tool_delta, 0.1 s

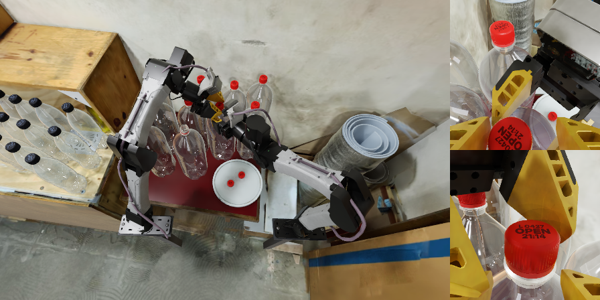R -8 605 485, -64 9 76, 76 -7 65, 49. L -12 564 485, 86 50 -12, -12 -3 -99, 49. Camera 913, 1 87 49, 100 -1 0

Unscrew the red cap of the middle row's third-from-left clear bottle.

R496499500500497500499 L497495496502500501499
